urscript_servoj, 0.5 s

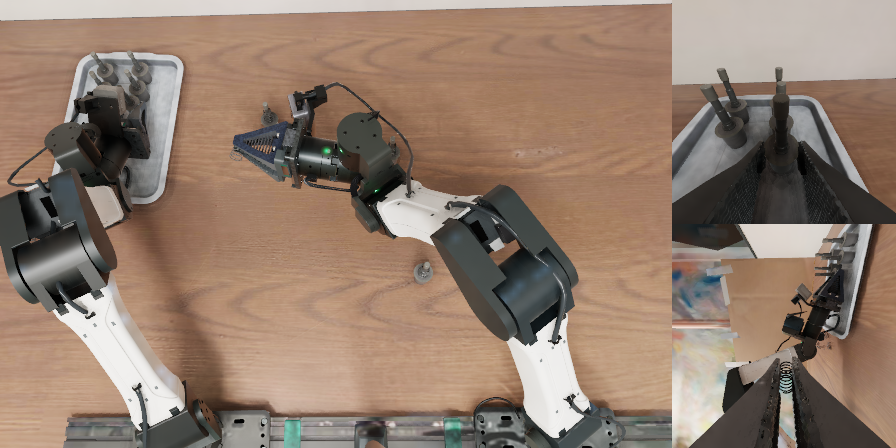R joints 37 128 73 56 -42 91, 395 177 178, 21 98 1, 0 1 -100, 15. L joints 24 136 68 48 30 10, 545 408 38, 95 -12 -30, -12 -99 0, 26. Camera 24 24 895, 33 3 -94, -1 -100 -3
servoj([0.6423, 2.2319, 1.2759, 0.9742, -0.7313, 1.5866]) # right
rq_move(216) # right
servoj([0.4254, 2.3721, 1.1811, 0.8389, 0.5201, 0.1710]) # left
rq_move(187) # left

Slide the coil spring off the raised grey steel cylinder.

servoj([0.6423, 2.2325, 1.2759, 0.9741, -0.7313, 1.5813]) # right
rq_move(231) # right
servoj([0.4267, 2.3987, 1.1819, 0.8643, 0.5230, 0.1722]) # left
rq_move(214) # left
